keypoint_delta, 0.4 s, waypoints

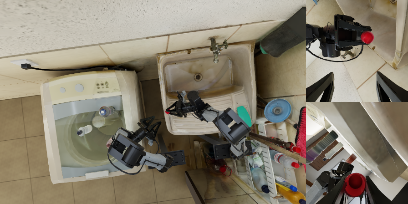R 99 1223 -8, -89 43 -18, 45 74 -50, 27. L 20 1167 -62, 76 16 63, -52 73 45, 61. Camera 1379, 0 100 4, 100 0 0

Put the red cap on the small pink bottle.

R472468486506503486479461508 L502503503502492500498501501
